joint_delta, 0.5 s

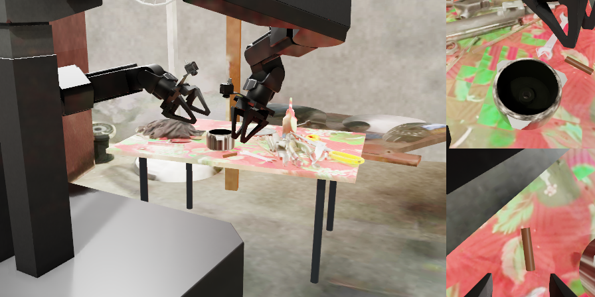R joints -74 26 99 -74 32 69 -48, 420 -139 53, -39 25 -89, 53 85 0, 40. L joints 32 -15 -29 75 37 -55 -47, 459 3 82, 16 -80 -58, -98 -19 -1, 99. Camera -607 -667 361, 84 47 -28, 49 -87 1

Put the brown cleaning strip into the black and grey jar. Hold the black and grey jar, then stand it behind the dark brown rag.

R495494502506502503503499 L503504496495500498501500
